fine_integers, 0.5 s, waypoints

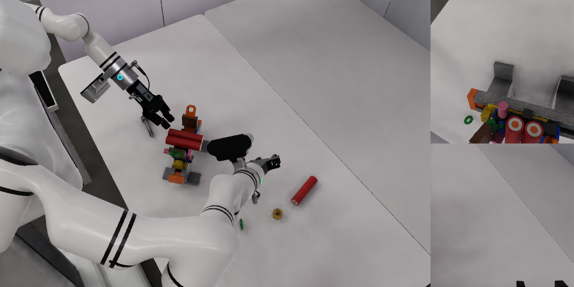R 495 -156 114, 66 41 -63, 74 -53 43, 37. L 325 75 135, 36 -66 -66, 67 67 -31, 28. Camera 115 -540 935, 29 50 -82, 86 -51 0
49480,-15552,11428,23792,15238,13472,3673,32514,7502,13508,7693,22880,-7447,2837

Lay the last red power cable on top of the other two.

51254,-21501,7414,28099,7123,12339,3740,32519,7509,13514,7713,22877,-7442,2746
